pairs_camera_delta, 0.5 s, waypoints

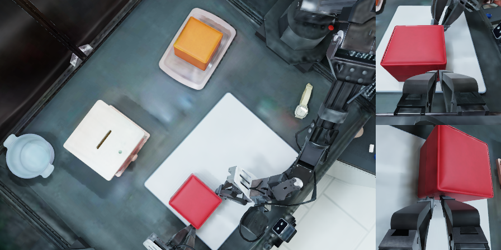R 86 179 777, -69 30 66, -67 -61 -42, 3. L 7 270 758, 56 -56 61, 74 67 -7, 0. Camera 848, 0 -10 -100

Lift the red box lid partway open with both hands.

R: position x=-10 y=-2 z=-29 rotation rx=-7.3 ry=+7.6 rz=-0.5 grip=+1 | L: position x=-1 y=-9 z=-20 rotation rx=+0.2 ry=-0.2 rz=-0.7
